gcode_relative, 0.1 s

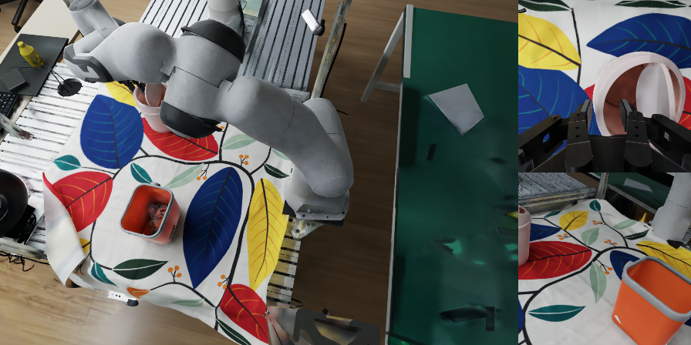R 649 -202 177, -4 -4 -100, -100 0 4, 34. Camera 69 386 998, 10 -41 -91, -97 -23 0

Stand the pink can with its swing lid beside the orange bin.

G91 G1 X0.4 Y0.2 Z0.2 A0.0 B0.0 C0.0 S33.7
